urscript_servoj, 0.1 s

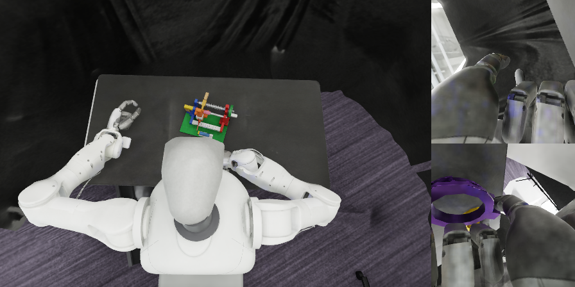R joints 21 -52 33 116 -125 17 12, 211 -25 53, -37 41 -83, -75 -66 1, 13, tips -35 -88 192, -34 -108 192, -17 -77 100, 3 -78 93, 23 -84 83. L joints 64 -78 -4 99 -21 -23 19, 491 277 185, 52 -84 -18, 77 55 -34, 21, tips -43 80 196, -41 109 196, -20 75 101, 1 77 96, 18 80 85. Camera -9 -42 1240, 30 -2 -95, -2 -100 1
servoj([0.3644, -0.9138, 0.5751, 2.0231, -2.1789, 0.3025, 0.2169]) # right
rq_move(221) # right
set_thumb([-0.035, -0.088, 0.192]) # right
set_index([-0.034, -0.108, 0.192]) # right
set_middle([-0.017, -0.077, 0.100]) # right
set_ring([0.003, -0.078, 0.093]) # right
set_little([0.023, -0.084, 0.083]) # right
servoj([1.1248, -1.3563, -0.0614, 1.7360, -0.3639, -0.3956, 0.3362]) # left
rq_move(200) # left
set_thumb([-0.043, 0.080, 0.196]) # left
set_index([-0.041, 0.109, 0.196]) # left
set_middle([-0.020, 0.075, 0.101]) # left
set_ring([0.001, 0.077, 0.096]) # left
set_little([0.018, 0.080, 0.085]) # left

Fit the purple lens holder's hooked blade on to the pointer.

servoj([0.3890, -0.8884, 0.6027, 1.9771, -2.0815, 0.3453, 0.2676]) # right
rq_move(255) # right
